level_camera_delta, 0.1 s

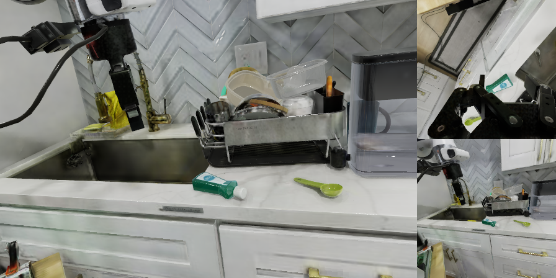R -144 105 463, 7 99 8, -29 -6 96, 68. Camera 312, -4 32 95, 99 13 0

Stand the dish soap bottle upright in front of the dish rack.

R534519508501513508501
